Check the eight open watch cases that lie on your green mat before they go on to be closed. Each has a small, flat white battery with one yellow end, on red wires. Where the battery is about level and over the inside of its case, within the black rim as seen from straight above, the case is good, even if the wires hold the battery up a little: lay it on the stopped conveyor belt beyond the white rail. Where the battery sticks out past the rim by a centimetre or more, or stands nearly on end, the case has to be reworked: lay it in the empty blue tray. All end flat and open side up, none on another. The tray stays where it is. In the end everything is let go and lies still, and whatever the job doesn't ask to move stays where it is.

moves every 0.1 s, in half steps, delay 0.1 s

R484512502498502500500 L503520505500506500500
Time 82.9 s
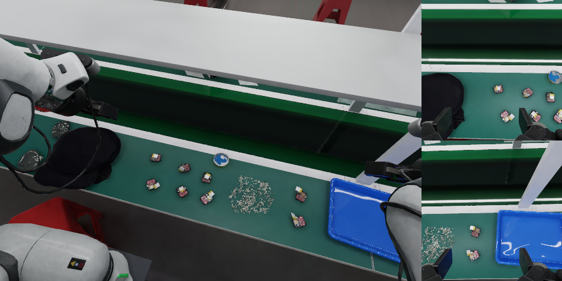C555 R603620307514588546596499473090e543578168 L426621355513588546597499474089e402578207

R467526506496504501500 L509538510498514500500
R445540510494508501500 L513562517498524500500
R429550514495510503500 L519578524498532500500
R420554516495510503500 L523588527498536499494
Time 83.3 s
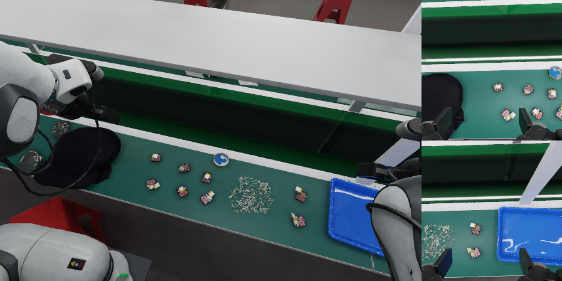C555 R596627308515590542595498470090e542578169 L427629357516589543594500465089e400575210

R418554519497512505500 L528590528496540501494
R418554519497512505495 L528588528496542501492
R420552518498512507495 L526586528497544503500
R420554518498514507494 L522586529497546505495
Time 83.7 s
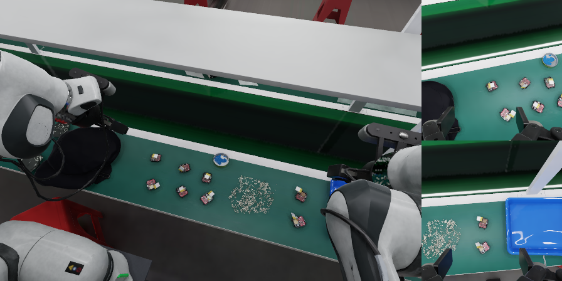C555 R586634309517591537594497465085e541578169 L430641359524590537586498449081e396570217

R421554520496514507500 L520588530497546505500
R419556523496514507500 L521588532497548505494
R419556523494514508500 L521588532497548505500
R417558523494514510500 L521588532500548506495
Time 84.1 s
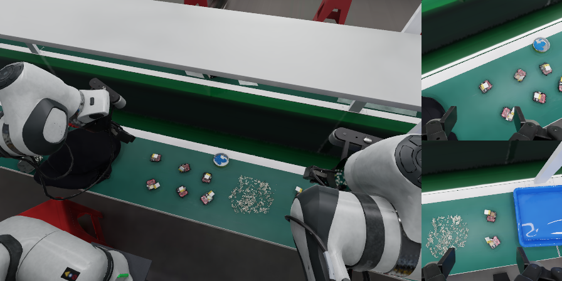C555 R575642311518593533591497459083e542576171 L433655362530591529572498431075e391563231

R417558523494514510500 L519586534500548506500
R417560523492516510494 L518584537500548508500
R417560523492516510494 L518584537498548509500
R417558523492516510493 L518584539498548509500
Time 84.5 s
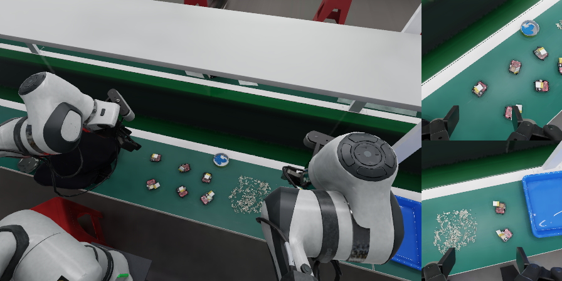C555 R565651313518594528588497452077e542571176 L436668365534592520553499415073e388557248

R413554524492516510500 L519586541498546507500
R412552527491516513500 L519586541500546506500
R408550528491516513500 L517588541500544506500
R408552528491516513500 L517588541502542508500
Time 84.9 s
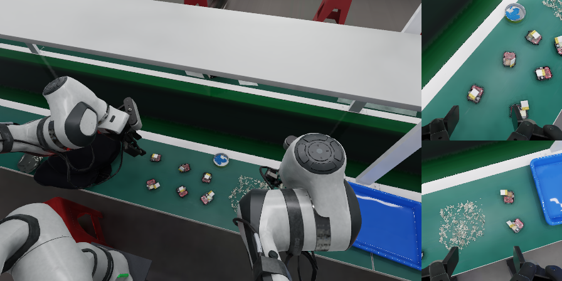C555 R554660314518596522584497446076e542565184 L439681368536593510531498405073e392554267

R408552528491516515500 L515588542502540510500
R408554528491516515500 L513588542502538510500
R410554529491516515500 L509570543505532511500
R436536525493512512500 L502560541505528513500e549514587
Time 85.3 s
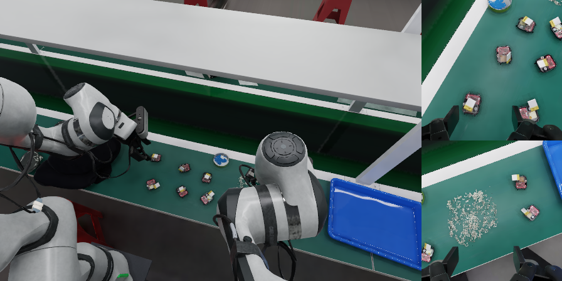C555 R542669316516597517580498441076e542560194 L442694370537593502514496401073e401553284

R437536527493514512500 L507554542507528511500e490526583
R433538528493516512500e488476582 L514558538505526505500e444540587
R423546528493518512500e488476592 L514552523504520499500e432538573
R416552528491518513500 L523542511499510490500
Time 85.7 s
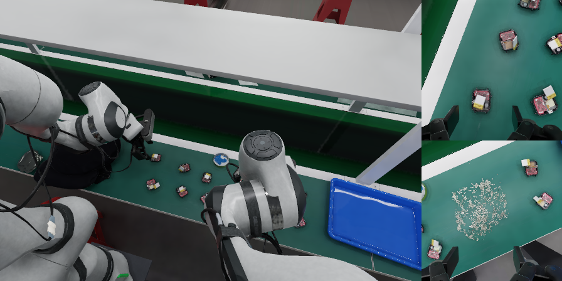C555 R534675318514598513577498436076e542556204 L440700375527596501501501400073e406554292

R412556527491518515500 L526528504498504486500
R410556529491516515500 L518514508499500490500
R410556529491516515500 L513506511500500494500
R415556530491516515500 L511504512
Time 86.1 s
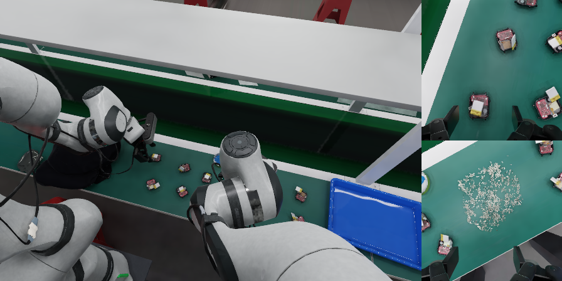C555 R521685320510599508571498430076e542553220 L442703375531595500500500400073e401557297

R417554531491516513500 L511504510
R415554532491514513500 L510504506
R411554531491514515500 L509504502
R408554530492514517500 L504502501
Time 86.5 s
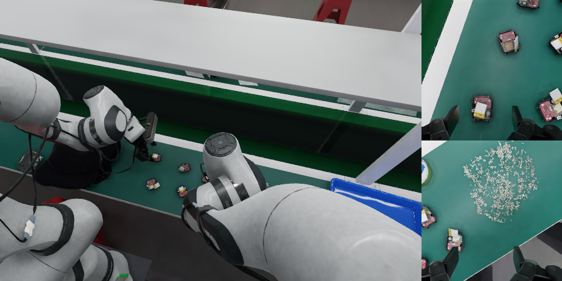C555 R512693322511599505567497426076e550553239 L443704376532595500500500400073e399558298

R422538524493512520500
R426536519491510521500
R438532518491508515500
R446528516496506509500
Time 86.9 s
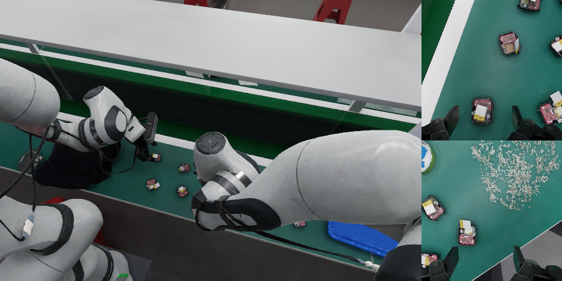C555 R503699324502600501563499422076e561555257 L443704376533594500500500400073e399558299

R452522512497506505500
R460518512
R469512514
R475510515502504501500
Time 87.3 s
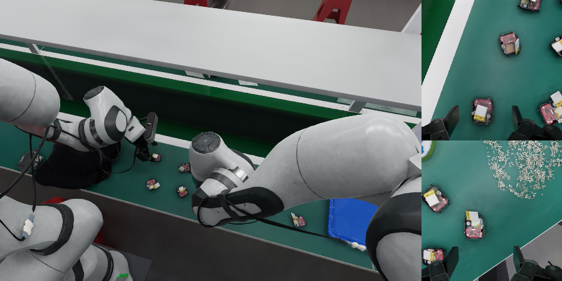C555 R498702325500600499562499421076e563558264 L443704376533594500500500400073e399558299

R477510514
R479510514
R477512514500502502500
R479510514
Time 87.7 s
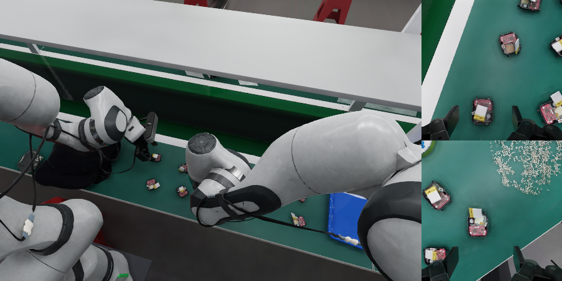C555 R495704325500600499561499421076e563560267 L443704376533594500500500400073e399558299

R483506515
R487504514
R491500513
R492500510
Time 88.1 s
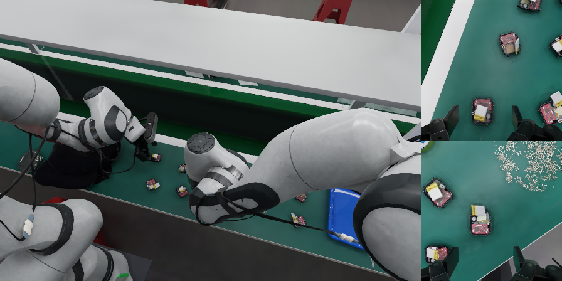C555 R494705325499600498561499421076e563561269 L443704376533594500500500400073e399558298

R494498510
R494500508
R495500505
hold
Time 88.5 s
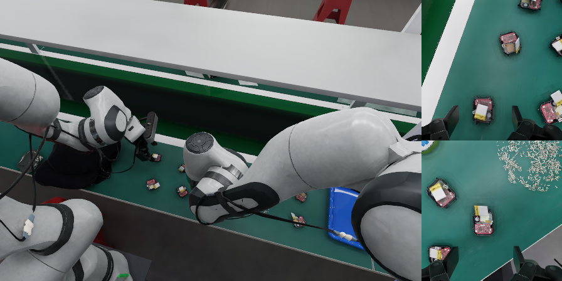C555 R493704327499600500561500420076e563562270 L443704376532595500500500400073e399558298

hold
hold
L501500496
hold
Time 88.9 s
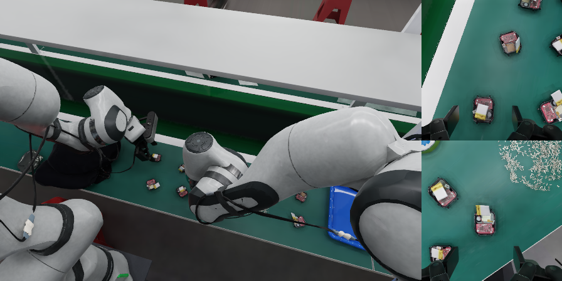C555 R493705327499600499560500420076e563562270 L443704376532595500500500400073e399558298

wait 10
R507508511 L498514507
R512518522 L497526511
R512534522 L497542513
R504546516 L502548516
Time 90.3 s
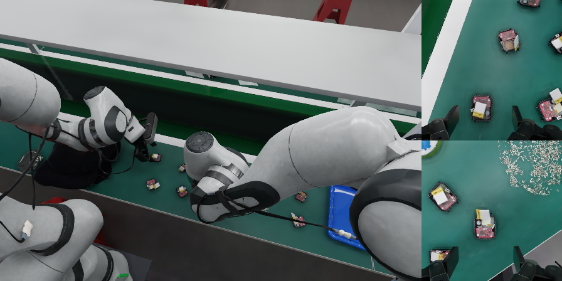C555 R496706329501600501561500421076e563563272 L441705375530595499500499400073e399558299

R496550507 L513550519
R488542503 L518542520502500491500
R486534503 L518540520502500491500
R486528503 L515536519502500491500
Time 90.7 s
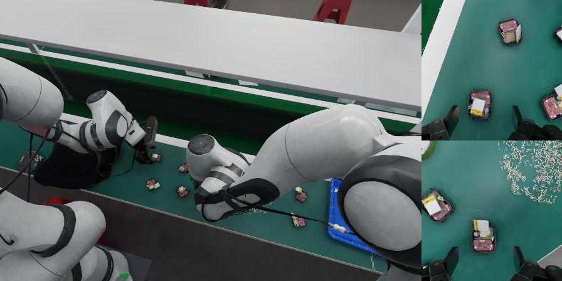C555 R497712329502600499561498421076e563566276 L441710375530596499500499400073e398560303

R489524505 L513534519502500493500
R488524503 L515534517500500494500
R488518503 L515528517
R488518503 L515528517
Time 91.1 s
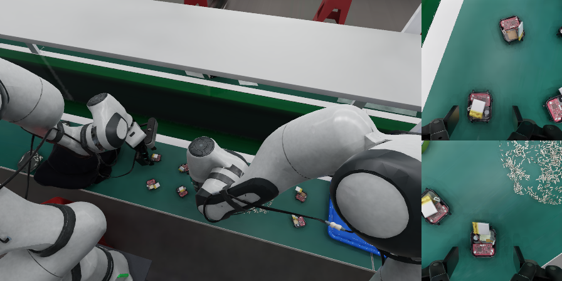C555 R497715330502600499561498421076e563568278 L441712375530595499501499400073e397562305

R488518503 L513530517
R488516503 L511530518
R488512501 L513526517
R488508501 L513522517
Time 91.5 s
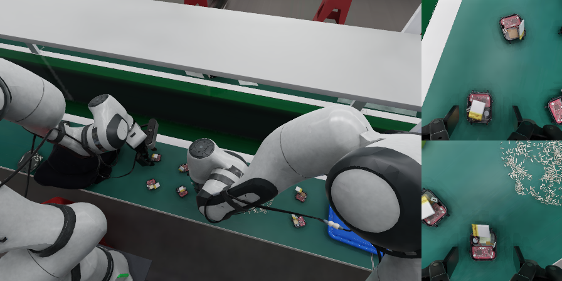C555 R497717330502600499561498421076e563569280 L441714376530595499501499400073e396563306

R490506501 L513520517
R490504502 L510518516
R490504502 L510518516
R492504500 L512518514
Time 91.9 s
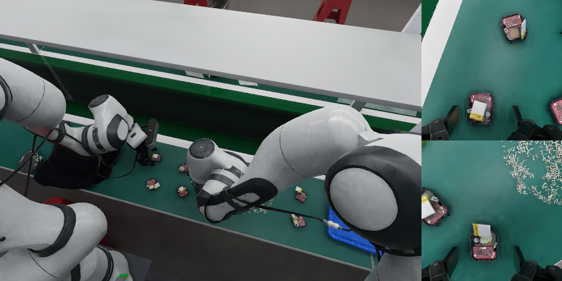C555 R496717330501600499561499420076e563569280 L441714377531595499500499400073e395564308

R495504497 L511514510
R497504497 L507508504
hold
hold
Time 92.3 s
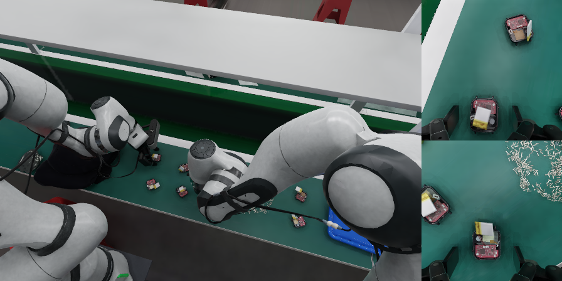C555 R495718330499600499561500420076e563570281 L443717378533594499501499400073e393566310

L496494499
L494494500
L495494497
L495494497
L495494497
L495494497
L495496497
L497496495
L499498494
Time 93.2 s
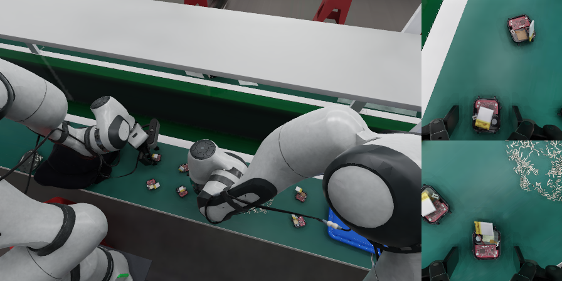C555 R495718330499600499561500420076e563570281 L442716379533594500501500400073e393566310

L498500492
L500500492
L500500494
L501500496
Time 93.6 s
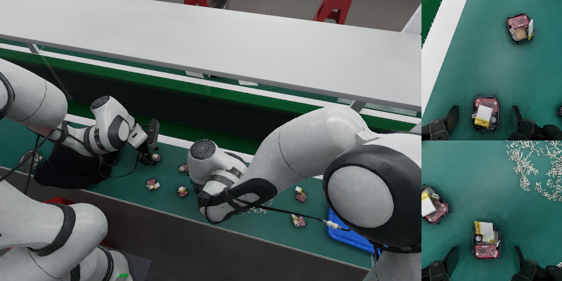C555 R495718330499600499561500420076e563570281 L442716378532595500500500400073e394566310

hold
hold
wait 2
R502498501500502500460 L500500500500500500460
R502498501500502500460 L500500500500500500460
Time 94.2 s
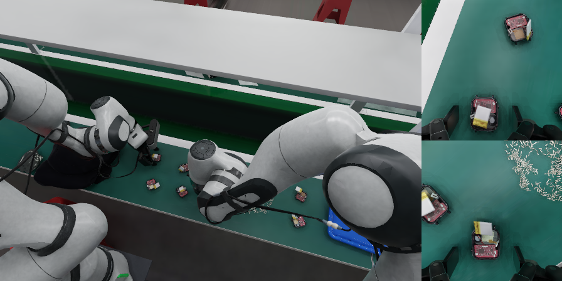C555 R495718330499600499560500420066e563570281 L442716378532595500500500400064e394565310

R502498501500502500460 L500500500500500500460
R502498501500500500460 L500500500500500500460
R502498501500500500460 L500500500500500500460
R502498501500500500464 L498496499500500500464
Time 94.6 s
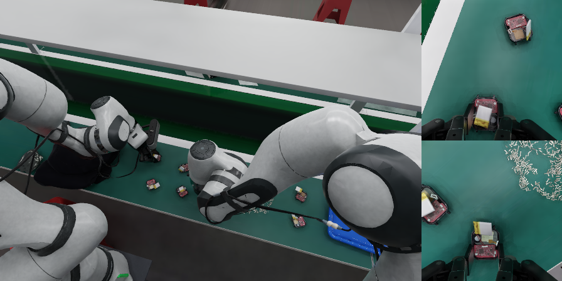C555 R495718330499600499560500420036e563570281 L442716378532595500500500400035e394565310

R500496502500500500464 L498496499500500500464
R500496502500500500464 L498496499500500500464
R500496502
R500496502
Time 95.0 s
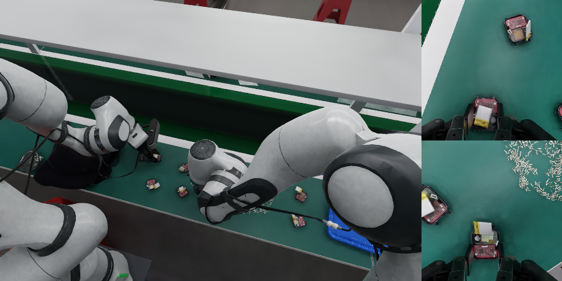C555 R495718330499600499560500420036e563570281 L442716378532595500500500400035e394565309

R500496502
R500496502
R502476500 L500480500
R504456499 L500460500
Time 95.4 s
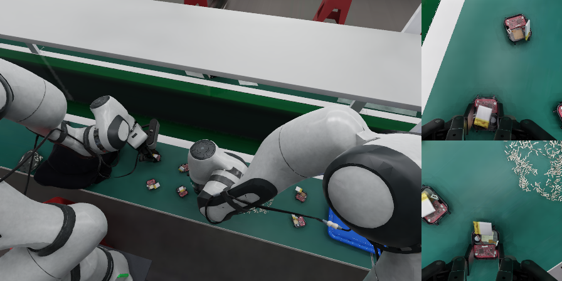C555 R495717330499600500560500420036e563569280 L442715377532595500500500400035e394564308

R519436495 L500438508500494500490
R540424486498502499490 L498424515500488500490
R569434478499506494490 L496434526500476502490
R590446473499510494490 L496448534502464501490
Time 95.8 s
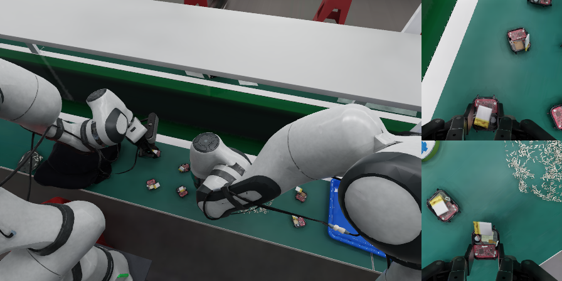C555 R497708332497600500558502419036e565564273 L443706379533594501506499400035e396561303

R601466468499512494490 L500472541500454502490
R603478467499514494490 L508488546500448500490
R600486470499516496490 L511498551502446500490
R594490474500518498490 L514506554504444499490
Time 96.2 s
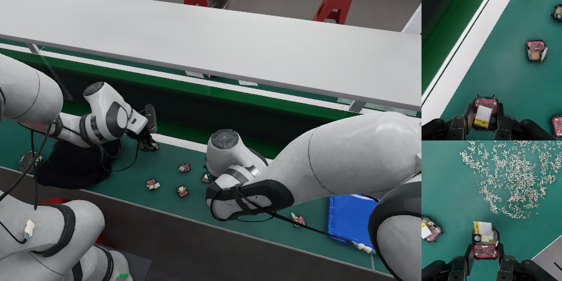C555 R513704328500600499551499414036e566558262 L442702384530595508529499404035e401558300

R592492479502518500490 L512508557504444499490e512512532
R590492481502518500490 L512508557503444497490e517514535
R591492483504518499490 L510510557503446497490
R591492485503518497490 L509514560504448499490
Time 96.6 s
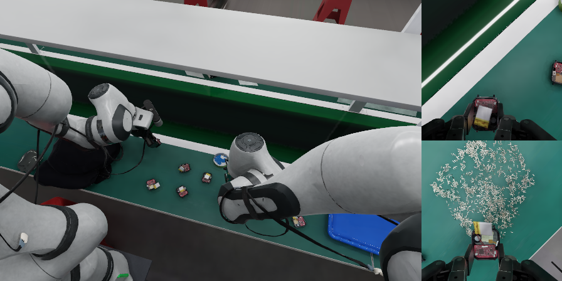C555 R527704325498600497541498409036e563554254 L443703390526595517556499417035e405559303

R592490487505518497490 L510514562504448499490
R590490487505518497490 L512516563504448499490
R588490490505518497490 L514516562504448499490
R590490489505520495490 L512518563504448499490
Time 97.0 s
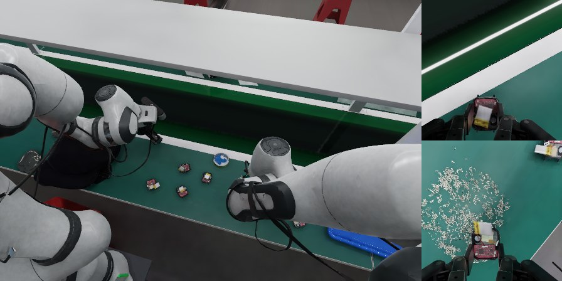C555 R541704322498600498531499405036e558552246 L443704396520595523577499436035e411560306

R588490490503520497490 L511522565502448500490
R588492490504520499490 L511526567502448500490e532530552
R586492490502520500490 L510530572504448499490e506540563
R586494490502520500490 L508536579504446499490
